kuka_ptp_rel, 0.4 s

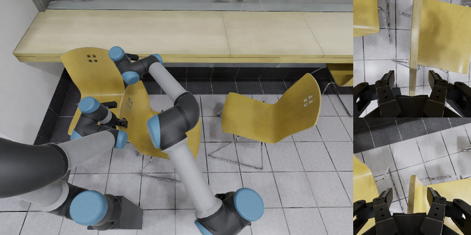R joints -150 -24 31 -109 -107 45, 767 218 80, 31 -15 -94, -30 -95 5, 56. L joints -196 -87 140 -155 -99 -18, 418 276 61, 15 -21 -97, 0 -98 21, 56. Camera -81 -11 988, 51 -3 -86, -2 -100 2

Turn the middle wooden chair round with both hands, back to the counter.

R: PTP_REL {A1 0.02, A2 0.26, A3 -0.49, A4 0.42, A5 -0.16, A6 -0.03}
R: GRIP(15.8)
L: PTP_REL {A1 0.01, A2 0.12, A3 0.19, A4 -0.67, A5 -0.05, A6 -0.01}
L: GRIP(16.2)
